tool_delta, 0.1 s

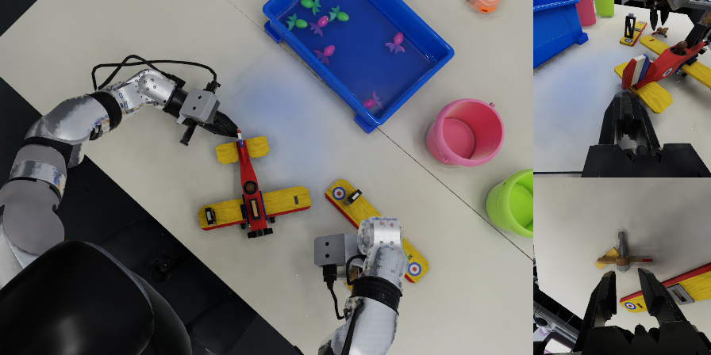R 172 877 -52, 0 93 -36, 2 36 93, 33. L -56 869 193, 83 41 -37, -40 -2 -92, 0. Camera 905, 0 99 13, 100 0 0

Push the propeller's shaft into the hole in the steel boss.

R502498512501500499499 L500500500500500500500
